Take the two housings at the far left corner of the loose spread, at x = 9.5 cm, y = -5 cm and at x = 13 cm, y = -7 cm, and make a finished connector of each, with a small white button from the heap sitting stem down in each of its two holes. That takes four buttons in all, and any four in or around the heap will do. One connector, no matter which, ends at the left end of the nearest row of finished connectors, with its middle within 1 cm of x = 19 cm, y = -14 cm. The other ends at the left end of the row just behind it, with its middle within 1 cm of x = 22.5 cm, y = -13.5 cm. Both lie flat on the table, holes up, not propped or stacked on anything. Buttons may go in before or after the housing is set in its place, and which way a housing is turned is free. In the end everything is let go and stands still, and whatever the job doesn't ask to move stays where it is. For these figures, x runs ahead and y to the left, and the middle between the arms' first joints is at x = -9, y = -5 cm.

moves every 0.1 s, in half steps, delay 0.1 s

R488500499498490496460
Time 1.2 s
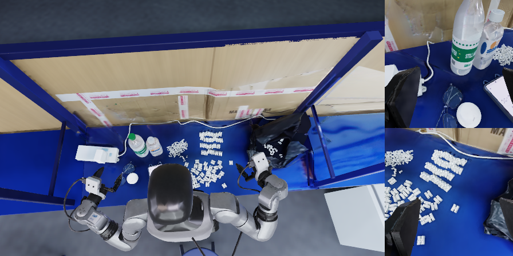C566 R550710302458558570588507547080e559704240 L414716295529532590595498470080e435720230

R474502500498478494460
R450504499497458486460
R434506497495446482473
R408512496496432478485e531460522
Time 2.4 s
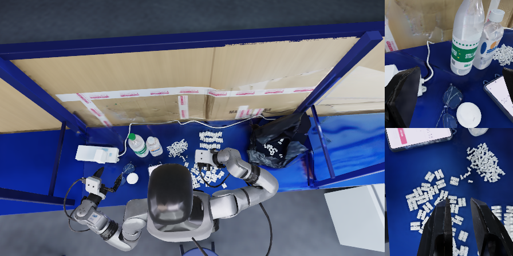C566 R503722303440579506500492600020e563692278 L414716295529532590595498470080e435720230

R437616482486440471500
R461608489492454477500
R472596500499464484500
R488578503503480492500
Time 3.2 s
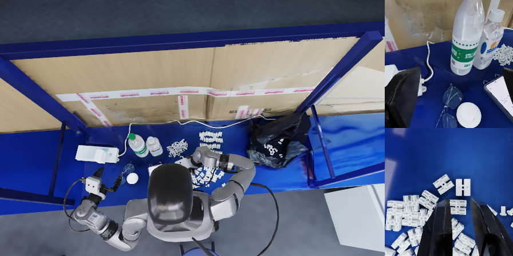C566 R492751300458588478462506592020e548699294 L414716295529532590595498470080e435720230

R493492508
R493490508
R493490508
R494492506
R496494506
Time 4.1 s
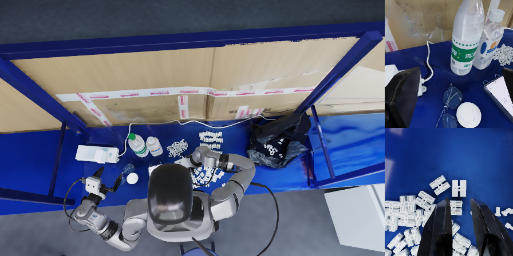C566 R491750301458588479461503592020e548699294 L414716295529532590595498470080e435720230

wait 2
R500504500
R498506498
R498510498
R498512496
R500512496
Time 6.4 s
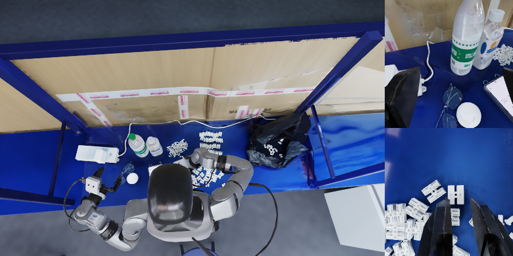C566 R489755301456588481463502593020e546702293 L414716295529532590595498470080e435720230

R503506492
R503506492
R502504494
R500500500500500500500
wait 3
R500500500498500498480
R500500500498500498480
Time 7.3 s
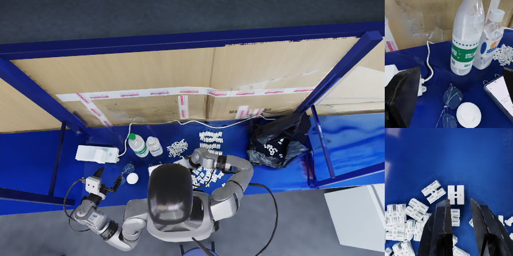C566 R489755301456588481462501593014e546702293 L414716295529532590595498470080e435720230

R502496500498500498492
R504490498
R502480500
R500474502
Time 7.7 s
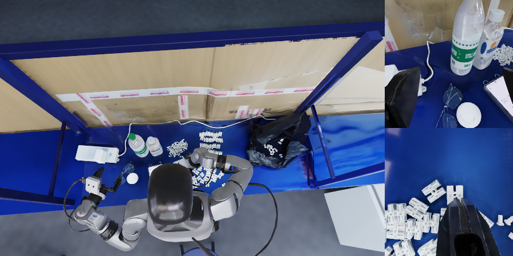C566 R489755301458588480462503593000e546701294 L414716295529532590595498470080e435720230

R496476504
R496486504
R496492504
R498492504
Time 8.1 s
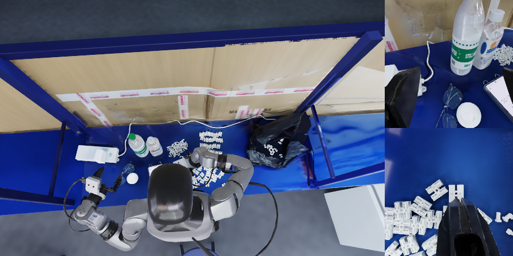C566 R489752301458588480462503593000e546700294 L414716295529532590595498470080e435720230

R498492504
R496492504
R498494504
R498496504
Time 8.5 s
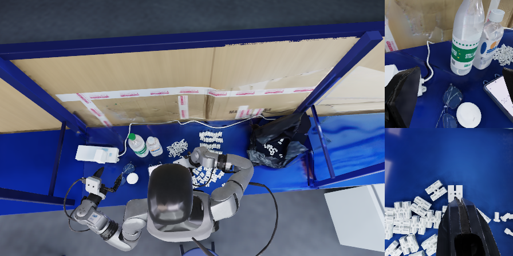C566 R489752301457588480462502593000e546700294 L414716295529532590595498470080e435720230

hold
hold
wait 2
R502502498498500500520
R502502494498498500520
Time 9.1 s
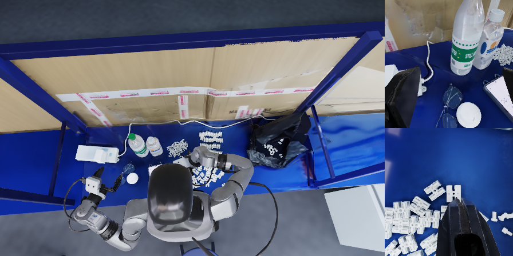C566 R489752301457588480462502593003e546700294 L414716295529532590595498470080e435720230

R502504494500498500514
R505508492
R503510492
R503510492
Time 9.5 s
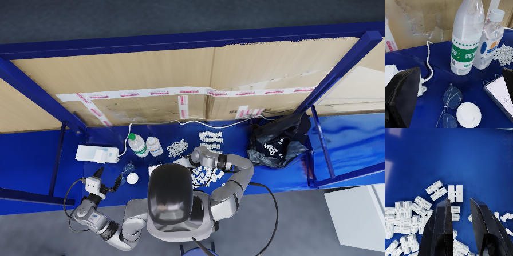C566 R489752301457588480462503592019e547700294 L414716295529532590595498470080e435720230

R502510494
R502510496
R502508496
R502506496
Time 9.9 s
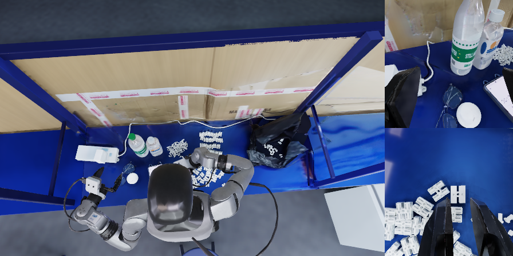C566 R489753300457588479462503592019e547700294 L414716295529532590595498470080e435720230

R500506496
R500506496
R502506496
R502504496
hold
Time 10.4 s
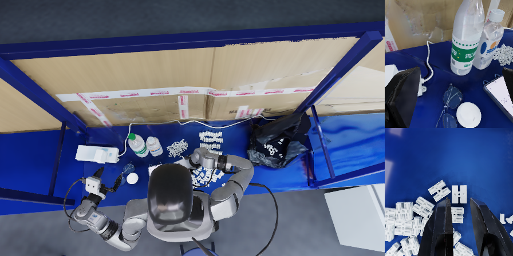C566 R490753300457588479462503592019e547701294 L414716295529532590595498470080e435720230

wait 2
R500502500
R500506502
R500508502
R500508502
R498506500
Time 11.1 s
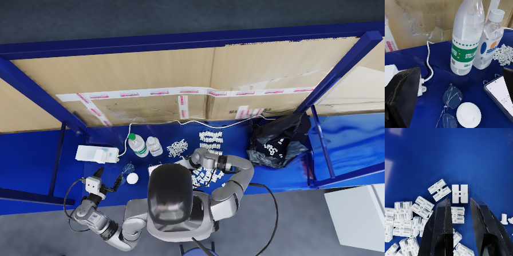C566 R490754300458588479462503592019e547701293 L414716295529532590595498470080e435720230

R498506500
R498506500
R500506500
R500504500
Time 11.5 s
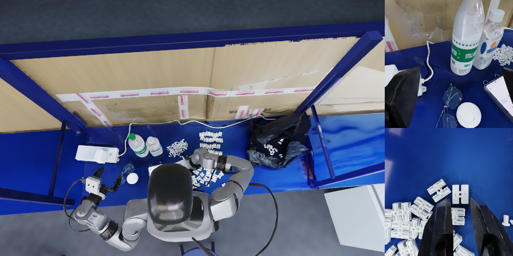C566 R490755300458588479462503592019e546701293 L414716295529532590595498470080e435720230

hold
hold
hold
R498500500500502500481
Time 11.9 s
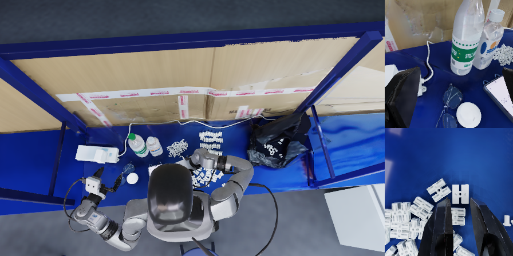C566 R490756300458588479461503592019e546702293 L414716295529532590595498470080e435720230

R498500500500502500480
R500494500498502500486
R500488500498502500486
R500480500500502500486
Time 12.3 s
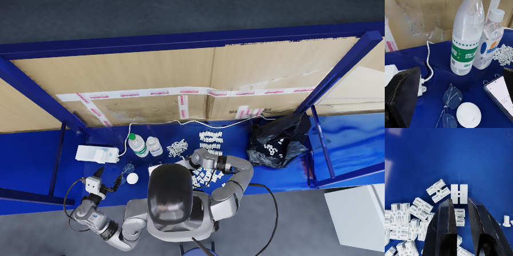C566 R490756300458588480462503592015e546702293 L414716295529532590595498470080e435720230

R500472502
R500478502
R500488502
R500494504
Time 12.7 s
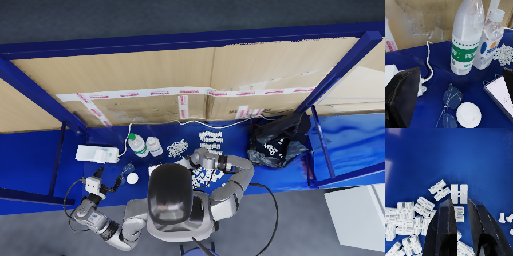C566 R490753300458588480462503593015e547701294 L414716295529532590595498470080e435720230

R500494504
R500496504
R500496504
R500496504
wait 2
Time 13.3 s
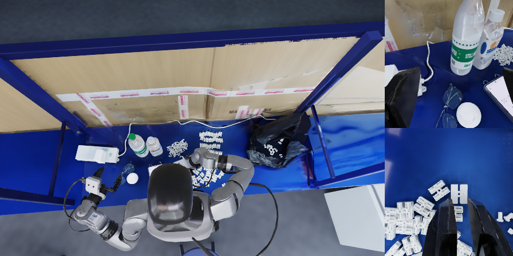C566 R490752300457588480463503593015e547700294 L414716295529532590595498470080e435720230

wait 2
R513490517500498500490
R524482534
R545482567500494502490
R560488588498494504490
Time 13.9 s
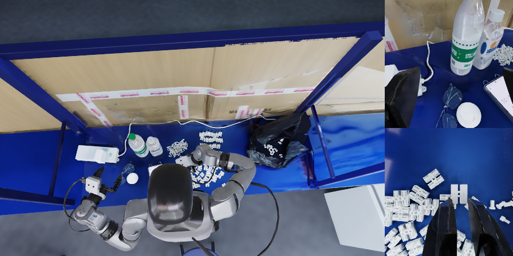C566 R493750304458589480462503592015e548698294 L414716295529532590595498470080e435720230

R569502601500494502490
R569512603502494502490
R553524578502494502490
R538530553
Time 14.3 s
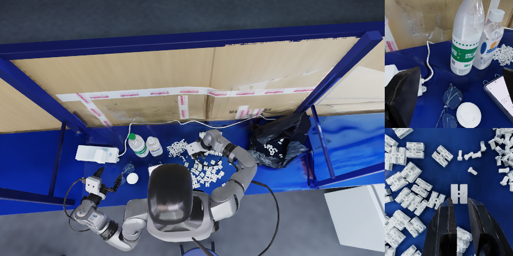C566 R504751321458588477459504591015e548695296 L414716295529532590595498470080e435720230

R522526526
R513516515
R506510506
R502508502
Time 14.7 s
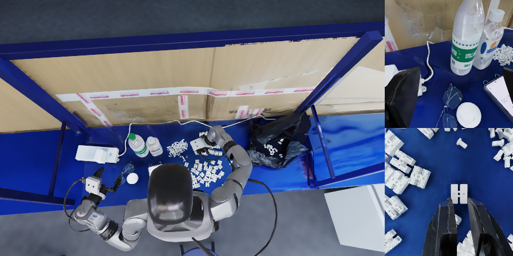C566 R507755325457588477458503591015e544697297 L414716295529532590595498470080e435720230

R502504502
hold
hold
hold
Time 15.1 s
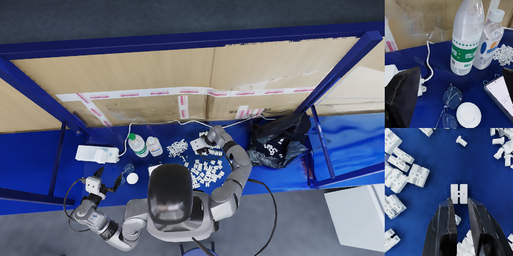C566 R508755326457588477458503591015e544697297 L414716295529532590595498470080e435720230

hold
R500502500500498498514
R500502500500498498506
hold
hold
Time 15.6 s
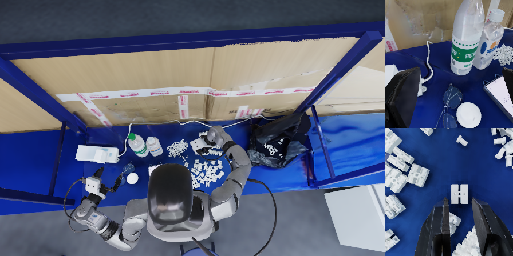C566 R508756326458588477457503590022e544697298 L414716295529532590595498470080e435720230

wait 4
R500498500
R500492500
R500484500
R502478500
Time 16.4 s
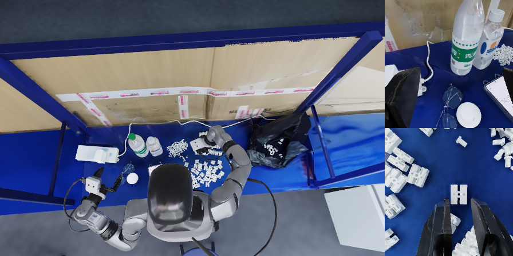C566 R507755326459588477457503590021e544697298 L414716295529532590595498470080e435720230

R500474500
R492470495500512502500
R487466489500522502500
R474470474500538504500
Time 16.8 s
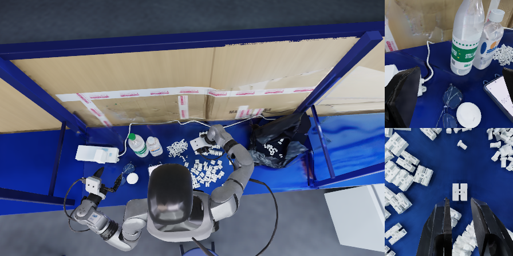C566 R508751325459589479459503591021e547695297 L414716295529532590595498470080e435720230

R463476461498550504500
R450486444498564502500
R444492434498572500500
R454504437498568500500
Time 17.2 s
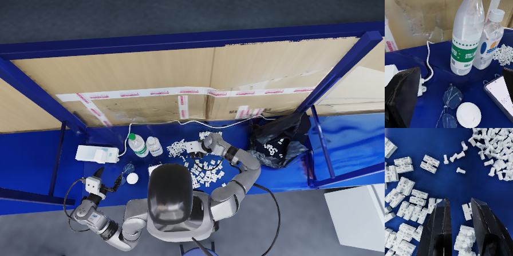C566 R500748317453588493490503599021e551696293 L414716295529532590595498470080e435720230

R466512447500562498500
R484520473502548496500
R493524483500534496500
R506516498502518496500
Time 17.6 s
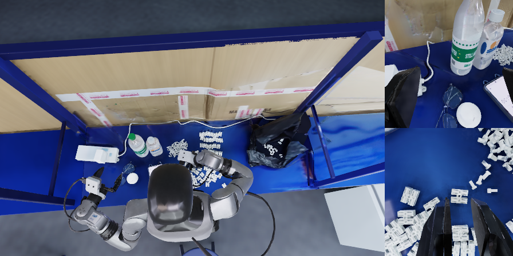C566 R492751308453588507523504597021e547707287 L414716295529532590595498470080e435720230

R504508498500508498500
R504502498
R502502496
R500502496
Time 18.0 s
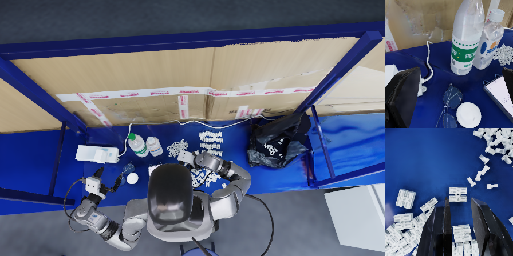C566 R492752308455588511528503596021e546710286 L414716295529532590595498470080e435720230

R500502496
R500500496
hold
hold
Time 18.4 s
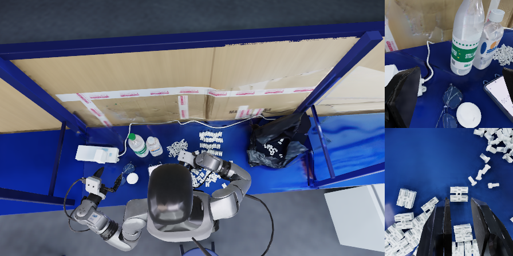C566 R492753307455588510529503596021e546710286 L414716295529532590595498470080e435720230

hold
hold
R496502500
R494504502
R494506504
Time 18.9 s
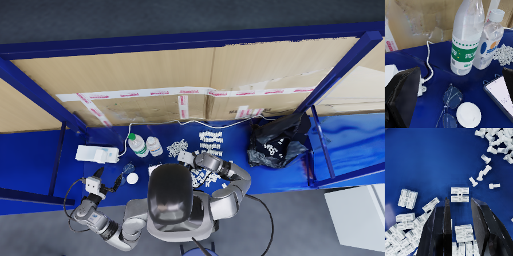C566 R492752307454588510528504596021e546710286 L414716295529532590595498470080e435720230

R496508506502502498500
R494506506
R496506504
R502510502
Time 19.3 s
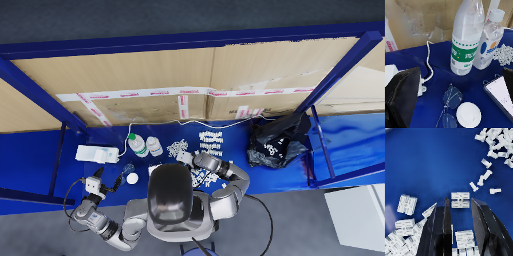C566 R491753307454588511529503596021e545711286 L414716295529532590595498470080e435720230

R500510502
R500510502
R502510500e508490505
R500510500e508490507
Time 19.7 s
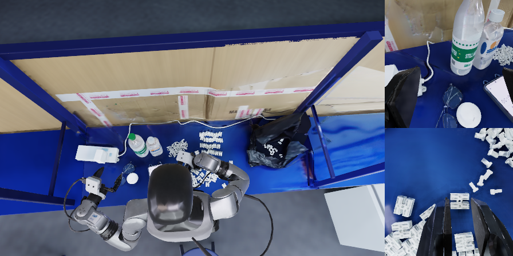C566 R491755308455588512530502595021e545711286 L414716295529532590595498470080e435720230

R498508496
R500506496
R504506496
R504504496
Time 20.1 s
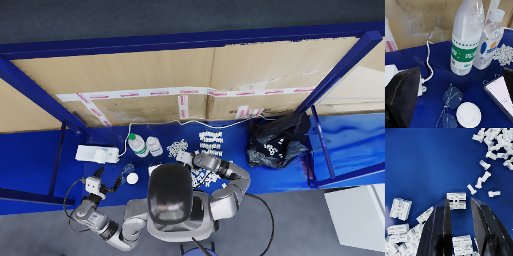C566 R490755309454588513529502596021e545710286 L414716295529532590595498470080e435720230

R504504496
R504506496
R504504496
R504504498
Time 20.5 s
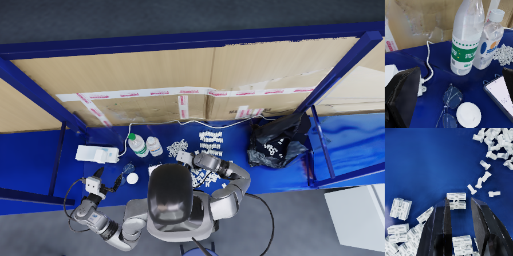C566 R490755309454588513529502596021e545710286 L414716295529532590595498470080e435720230

R500500500500500500500
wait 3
R500496500
R500492500498498498500
R500490498498498498505
R498490496500498500505
R494492498
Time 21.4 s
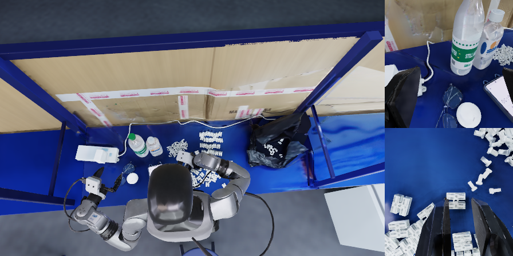C566 R491755308456589511529502596023e545709287 L414716295529532590595498470080e435720230

R492492501
R492492505
R494492506
R494492506
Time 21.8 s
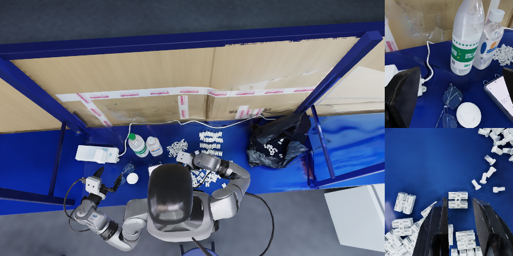C566 R491755307456589510528503596025e545709287 L414716295529532590595498470080e435720230

R494492506
R494492506
R494494504
R496496502
R496498502
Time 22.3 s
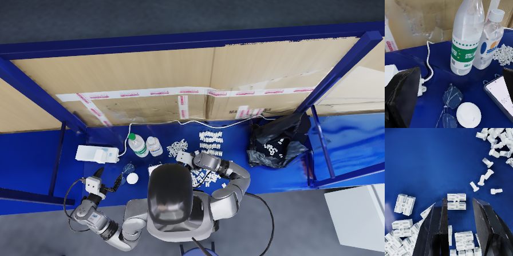C566 R491754308455589511528502596025e545709287 L414716295529532590595498470080e435720230

hold
hold
hold
hold
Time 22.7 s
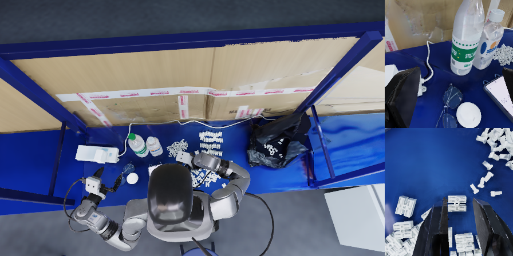C566 R490754308455588511528502596025e545709287 L414716295529532590595498470080e435720230

R502502498
R504502494
R507504492
R505506492
R504506496
R502508496
R502510496
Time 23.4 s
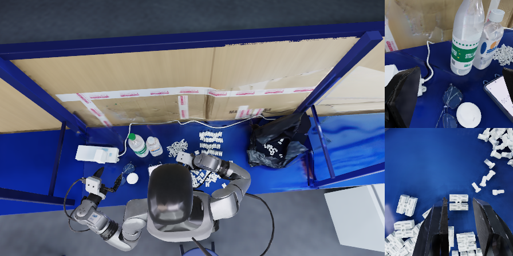C566 R490754307454588511528502596025e545710286 L414716295529532590595498470080e435720230

R504510496
R504506496
R504504496e504494504
R504504496e504492504
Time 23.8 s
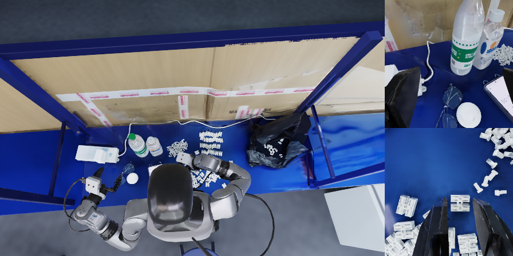C566 R490755307454588512528502596025e546710286 L414716295529532590595498470080e435720230

R502504494
R500502496
hold
hold
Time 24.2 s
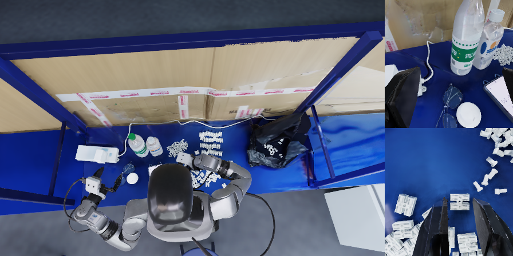C566 R491755307454588511528502596025e546709287 L414716295529532590595498470080e435720230

R502502500498500498475
R502500500498500498475
R502494500500502498483
R500488500500502500483
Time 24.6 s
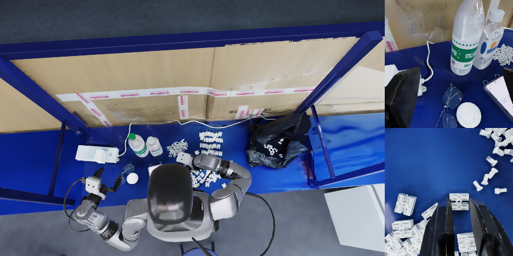C566 R491755307455589511528502596018e546709287 L414716295529532590595498470080e435720230

R500480500500500500483
R498474502
R498480504
R498488502
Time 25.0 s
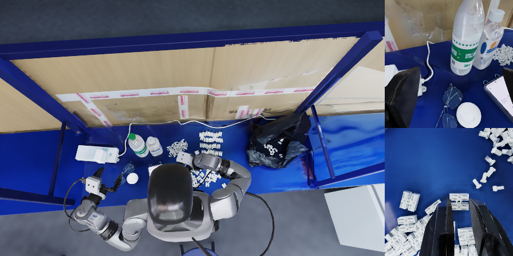C566 R491753306456589511528503596018e546708288 L414716295529532590595498470080e435720230

R496494502
R496496504
R496496502
R498496504
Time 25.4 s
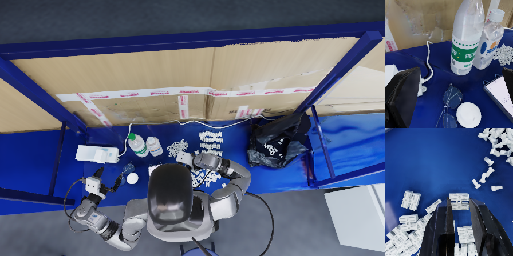C566 R491752306456589510528503596018e546708288 L414716295529532590595498470080e435720230

R498496504e504492504
hold
hold
R500504496
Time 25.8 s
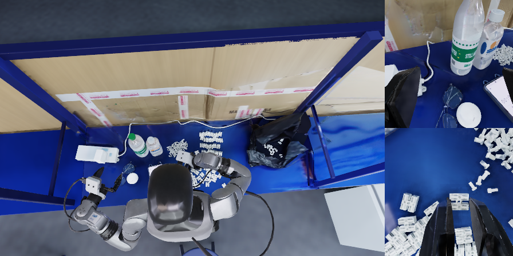C566 R491751307455589511528502596018e546707289 L414716295529532590595498470080e435720230

R502504498
hold
hold
hold
